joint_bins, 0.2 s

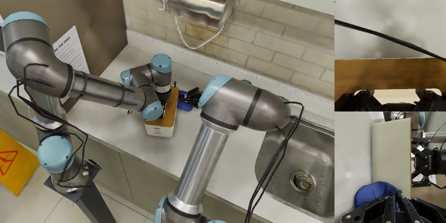R joints 90 -44 89 -67 -22 -69, 530 71 63, -34 93 -14, -5 13 99, 9. L joints 50 -81 124 -134 -90 32, 431 118 56, 0 0 -100, 95 32 0, 88. Camera -213 -248 1125, 50 27 -82, 47 -88 0

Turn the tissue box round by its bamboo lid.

126 127 130 129 126 126 0 132 123 134 127 128 132 255
